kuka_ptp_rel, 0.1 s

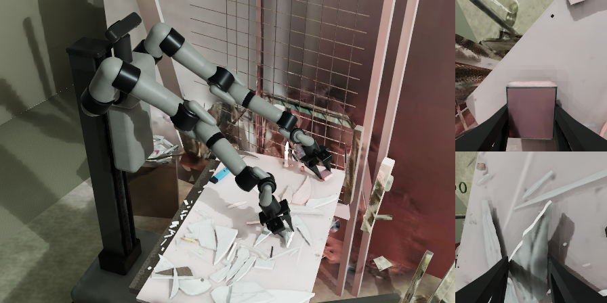R joints -52 -31 90 -46 -12 37 17, 621 -169 31, 52 6 -85, -76 -41 -50, 37. L joints -47 3 -24 -32 -13 29 -28, 672 189 26, 54 -7 -84, -63 -69 -35, 39. Camera 883 -1453 1231, -28 78 -56, 94 34 0

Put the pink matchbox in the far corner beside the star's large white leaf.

R: PTP_REL {A1 -0.28, A2 0.31, A3 -0.08, A4 0.44, A5 0.47, A6 0.10, A7 0.37}
R: GRIP(50.4)
L: PTP_REL {A1 -0.01, A2 -0.27, A3 0.14, A4 0.03, A5 -0.07, A6 0.66, A7 0.49}
L: GRIP(57.8)
